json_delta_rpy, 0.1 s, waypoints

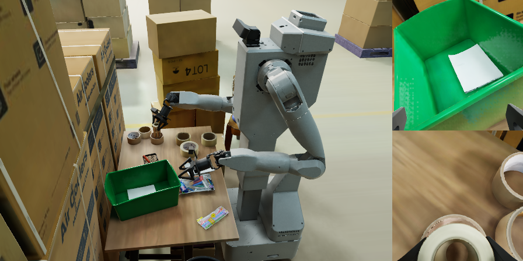R 580 -259 109, 54 45 -71, 64 -77 1, 47. L 454 242 168, 94 -1 -35, -12 -95 -29, 89. Camera 502 1334 1161, -9 -82 -56, -99 11 0

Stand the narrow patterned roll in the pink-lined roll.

{"right": {"position": {"x": 0.9, "y": 4.6, "z": -24.5}, "rotation": {"roll": 0.7, "pitch": 0.1, "yaw": -0.4}, "grip": 0.46}, "left": {"position": {"x": -0.1, "y": -0.6, "z": -0.1}, "rotation": {"roll": -0.1, "pitch": 0.0, "yaw": 0.0}}}
